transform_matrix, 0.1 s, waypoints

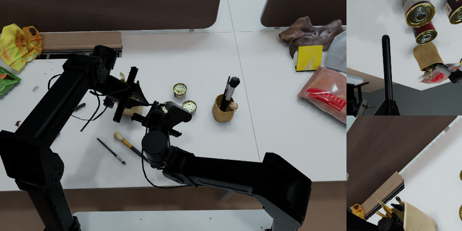R 360 56 194, 99 10 -12, -2 -69 -72, 6. L 376 90 173, -2 -68 -74, 92 -30 25, 5. Camera -10 7 849, 45 0 -89, -1 -100 0
right matrix: 0.152 -0.021 0.988 0.360 -0.717 -0.691 0.096 0.056 0.680 -0.723 -0.120 0.194; gripper: 0.006
left matrix: 0.394 0.919 -0.020 0.376 0.672 -0.304 -0.675 0.090 -0.626 0.252 -0.737 0.173; gripper: 0.005

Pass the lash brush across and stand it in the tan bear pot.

right matrix: 0.161 -0.014 0.987 0.360 -0.710 -0.697 0.106 0.058 0.686 -0.717 -0.122 0.194; gripper: 0.000
left matrix: 0.399 0.917 -0.026 0.376 0.666 -0.309 -0.679 0.092 -0.630 0.254 -0.734 0.175; gripper: 0.023
